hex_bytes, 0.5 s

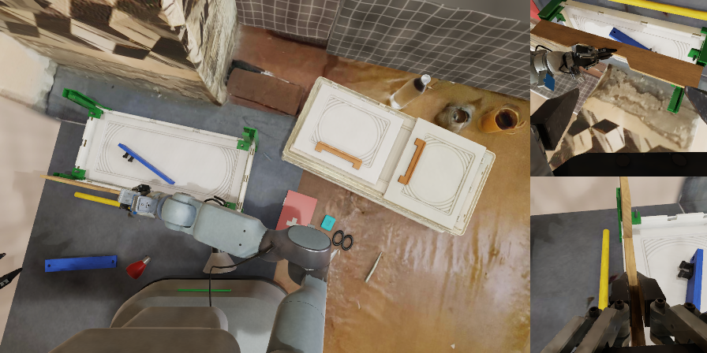R -475 959 27, -80 58 18, 22 0 98, 9. L -668 774 -152, 53 65 54, -84 46 28, 101. Camera 1137, -2 100 9, 100 2 0

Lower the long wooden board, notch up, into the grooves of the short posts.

7B280282F800800800FFF80080080080080080000E
